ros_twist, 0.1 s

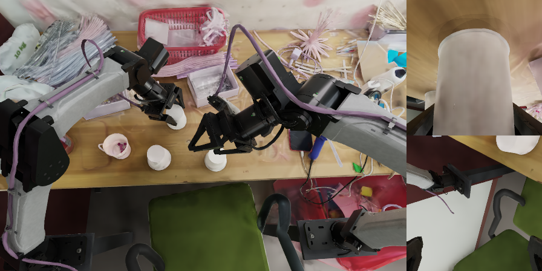R 201 -29 241, -24 76 -61, 12 -60 -79, 88. L 363 46 75, -18 -50 -85, 91 -42 5, 56. Camera 57 0 707, 35 -4 -94, -6 -100 3

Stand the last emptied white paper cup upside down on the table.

right_twist: {linear: {x: 0.000, y: 0.000, z: 0.000}, angular: {x: 0.00, y: 0.00, z: 0.00}}
right_gripper: {position: 0.090}
left_twist: {linear: {x: 0.002, y: -0.005, z: 0.004}, angular: {x: -0.01, y: -0.05, z: 0.02}}
left_gripper: {position: 0.051}
